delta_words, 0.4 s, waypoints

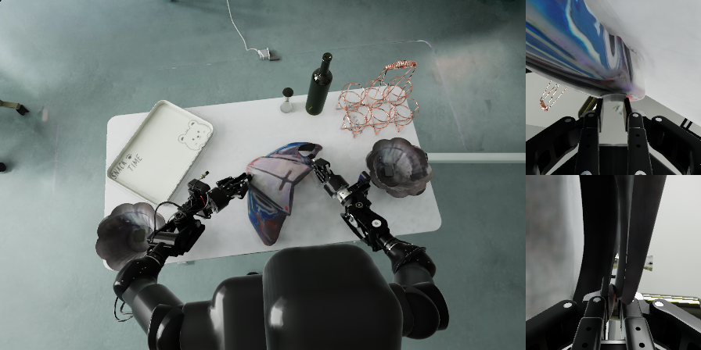R 163 1100 419, -54 20 82, -8 -98 18, 10. L -70 1090 345, 68 31 66, -69 57 45, 26. Camera 1166, -1 95 31, 100 1 0

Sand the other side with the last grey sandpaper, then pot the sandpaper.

R right 1 down 10 near 5 tipnear 1 tipright 1 close 10 L right 19 up 13 near 8 tipaway 4 cw 3 tipleft 7 close 26
